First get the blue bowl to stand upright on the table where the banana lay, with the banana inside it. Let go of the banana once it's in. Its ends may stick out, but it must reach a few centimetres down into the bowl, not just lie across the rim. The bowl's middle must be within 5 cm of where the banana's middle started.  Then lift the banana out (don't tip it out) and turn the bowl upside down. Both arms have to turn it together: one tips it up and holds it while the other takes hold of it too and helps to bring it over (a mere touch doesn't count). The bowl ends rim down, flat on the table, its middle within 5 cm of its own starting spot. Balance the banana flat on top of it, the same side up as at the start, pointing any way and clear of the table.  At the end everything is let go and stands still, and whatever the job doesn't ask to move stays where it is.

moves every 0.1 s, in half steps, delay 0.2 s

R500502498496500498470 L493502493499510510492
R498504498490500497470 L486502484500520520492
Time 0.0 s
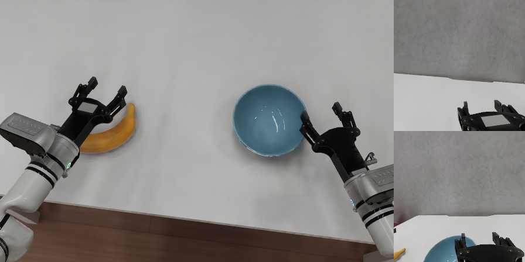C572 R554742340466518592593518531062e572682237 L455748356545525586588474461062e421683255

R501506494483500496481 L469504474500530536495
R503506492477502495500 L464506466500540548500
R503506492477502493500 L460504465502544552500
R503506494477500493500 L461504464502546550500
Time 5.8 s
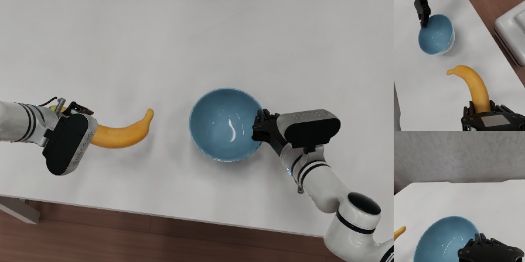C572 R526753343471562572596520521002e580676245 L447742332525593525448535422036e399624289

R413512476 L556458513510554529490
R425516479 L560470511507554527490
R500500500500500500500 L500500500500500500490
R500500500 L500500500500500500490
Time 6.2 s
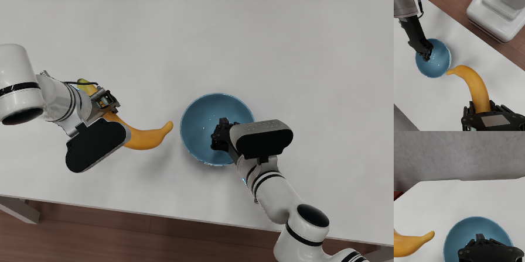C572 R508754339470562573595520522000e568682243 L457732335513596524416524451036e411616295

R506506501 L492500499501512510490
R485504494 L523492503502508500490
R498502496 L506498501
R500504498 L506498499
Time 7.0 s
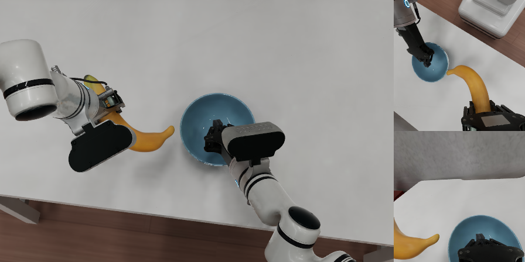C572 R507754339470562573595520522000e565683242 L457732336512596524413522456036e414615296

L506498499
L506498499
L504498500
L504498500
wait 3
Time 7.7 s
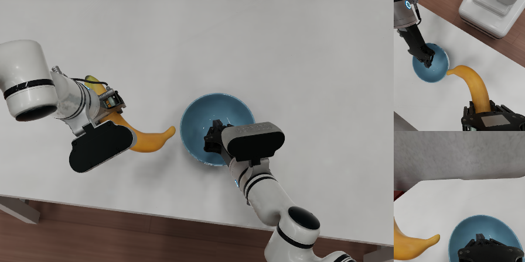C572 R507754339470562573595520522000e566682242 L458732335512596524413522456036e414615297

R527488493500500500532 L513496505500508504490
R555478487498502500532 L523492507501518510490
R593482483498502498524 L537490508502526514490
R608484479498502498507 L543488507502530516490
R589494483 L535490506501522512490
R557500489 L521494506501512506490
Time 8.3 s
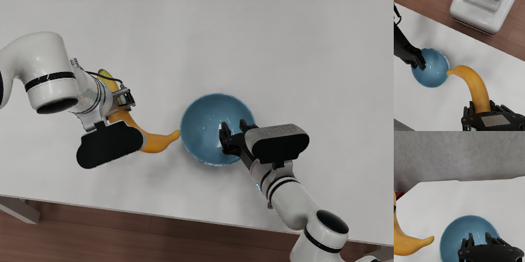C572 R518751336470562572595522521031e576680240 L463730337508597524406515469036e419615298

R521502493 L506500501500506504490
R510502497
hold
hold
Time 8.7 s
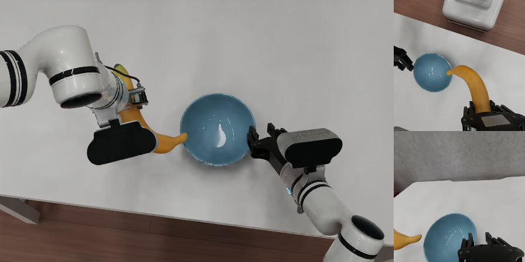C572 R528750334471563572596521520032e584677237 L467729338506597524403512478036e424615299

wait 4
R495510511
R491520523
R482528538
R477532545
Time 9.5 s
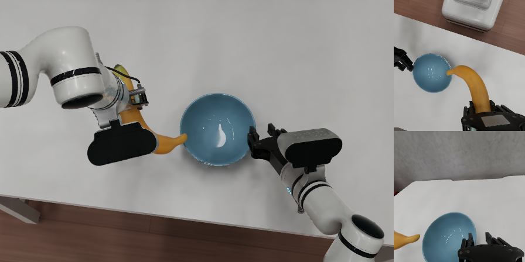C572 R528752335471563572596521520032e583677238 L467729337506597524403511478036e424615299

R480524533
R484514520
R491504511
R495500507
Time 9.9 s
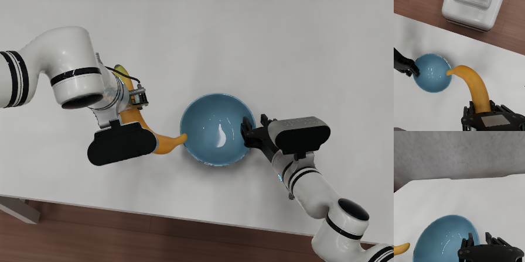C572 R525758342471563572596521520032e576678243 L467729337506597524403511478036e424615299

R497498504
R496498502
R496498502
R496498502
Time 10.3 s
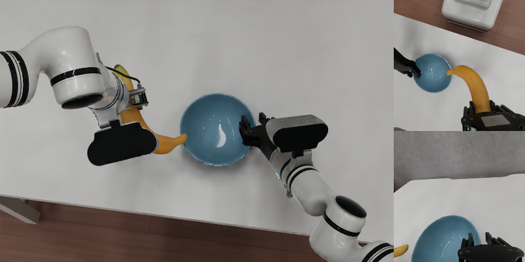C572 R525758343471563572596521520032e575679244 L467729337506597524403511478036e424615299

R498498502
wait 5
R498498502500500500474
R498498500500500500474
R500500500500500500485
hold
hold
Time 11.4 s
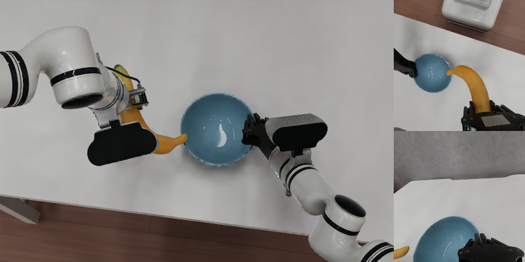C572 R524758343471563572596521520005e575679244 L467729337506597524403511478036e424615299

hold
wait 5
R487490495500500500496
R477478493
R446472486
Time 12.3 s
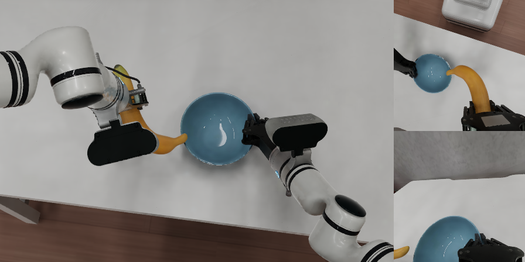C572 R524758343471563572596521520005e574679244 L467729337506597524403511478036e424615299

R427476482
R411492480
R409506481
R433518482
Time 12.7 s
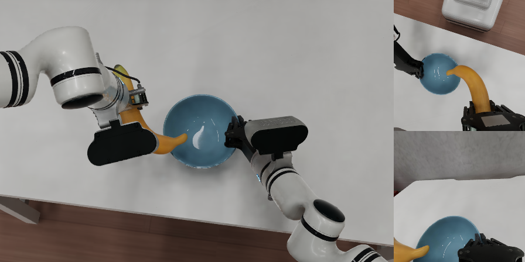C572 R514754340472563572596520520005e571681243 L467729337506597524403511478036e424615299

R454520487e466506500
R479516494e487500508
R488508497
R492502501
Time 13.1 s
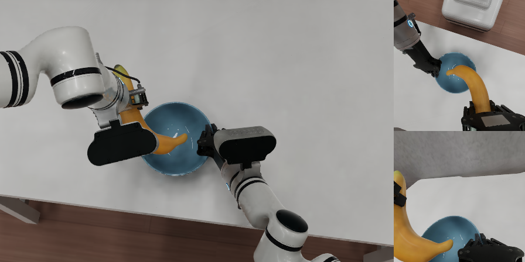C572 R503757337471563572596521519005e561684241 L467729337506597524403511478036e424615299

R496500500
hold
hold
R498500498500498500529 L502512500
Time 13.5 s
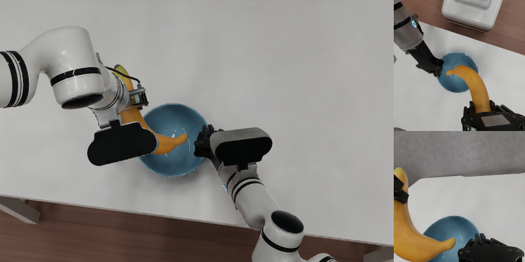C572 R502758337471563572596521520005e560684242 L467729337506597524403511478036e425616299

R498500498500498500529 L504526502500498498490
R500498502502500500521 L508544501
R498498502502500500505 L508556501502498498490
R508484481e532492502 L510554497
R516468462e558490493 L507548495500500498490
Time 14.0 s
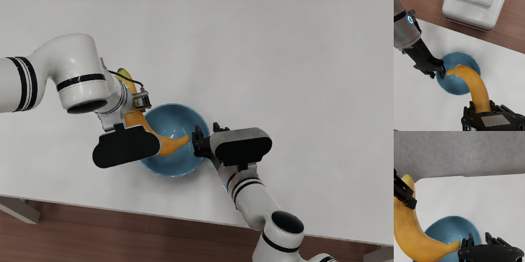C572 R502758337471563572596520521031e562683242 L468735338506597525403512477036e426620300

R553450451493502493500 L508540499
R577440440487508490500 L504534498
R601440452480512484500 L504528498
R614448460472514483500 L504524498
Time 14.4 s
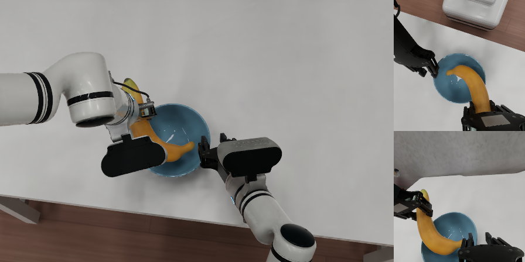C572 R507751328473566570596520519031e572680242 L469744337507597525404513477036e428627300

R620444474472516481500 L504520498
R620442476471516479500 L504518498
R606448477476512481500 L502514498
R595454483480510482500e529452527 L502510498
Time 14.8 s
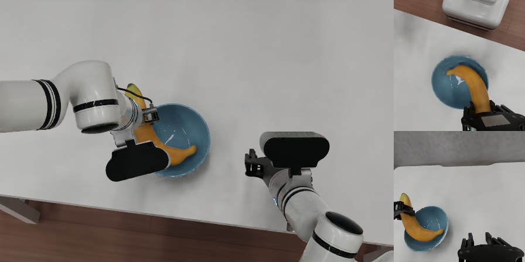C572 R533740318491584553600510502031e587669248 L470749337507597525404513477036e430631300

R567468488484508488500e516470516 L500506498
R542478495491506493500 L500504498
R518490498 L500504498
R506494501 L502504496
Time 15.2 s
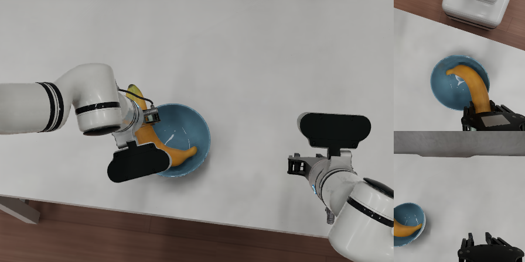C572 R546734315501590543600501496031e592662253 L470750337507596525404513477036e431632300

L502504496
L502502496
L500502496
L500502496
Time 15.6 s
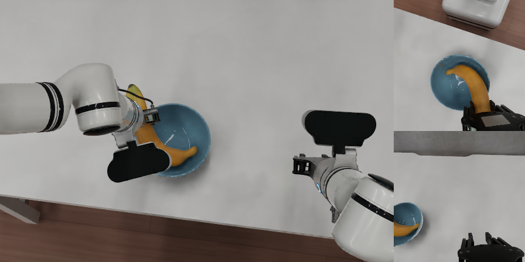C572 R547733315502591542600500495031e592661253 L470750337507596525404513477036e430632300

L502502496
L502502496
L500502496
L500502496
L502502496
L500502496
L500502496
L500502496
L500504496
L500502496
L500502498500498498514
L500502498500498498513
L502502498500500500510
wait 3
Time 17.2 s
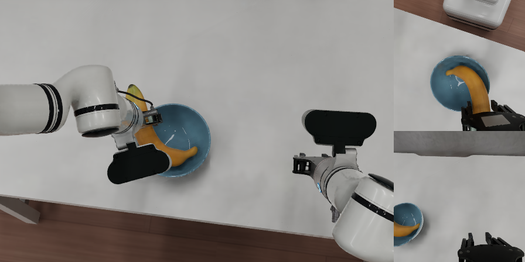C572 R547732315502590543600500496031e592661253 L471750336508596525404514476047e430632300

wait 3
L499480494500498498500
L498460486500494496500
L503456477494480487500
L511464471489468479500
L516486466487456473500
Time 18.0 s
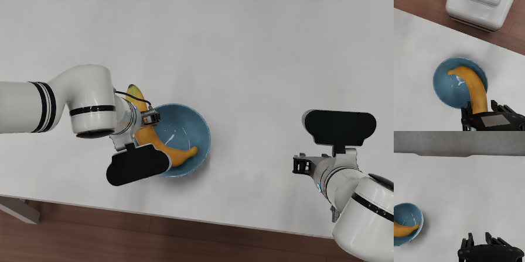C572 R547732315502590543600500496031e592661253 L471746334509596525406516471047e428629300

L522504465486450469500
L522512463486448467500
L520512463484448466500
L522514461484450466500
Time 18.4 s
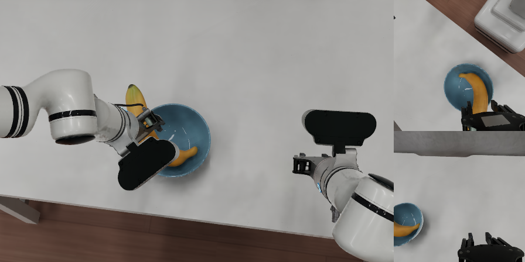C572 R547732315502590543600500496031e592661253 L475744327522595521430531436047e418630298

L520514463484446468500
L522512461484448466500
L523512459484448466500
L521514459484446466500
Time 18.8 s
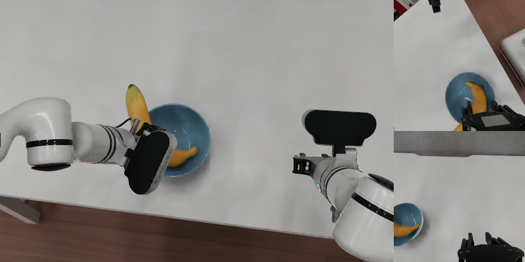C572 R547732315502590543600500496031e592661253 L479746322535591522464535414047e409638292

L523514457484446466500
L518514462484452470500
L516512466485458474500
L511508476490470481500
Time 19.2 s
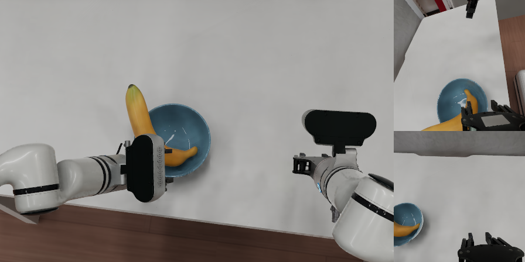C572 R547732315502590543600500496031e592661253 L484748315547583529508529405047e399656278

L508506483493482489500
L503502494497490494500
hold
hold
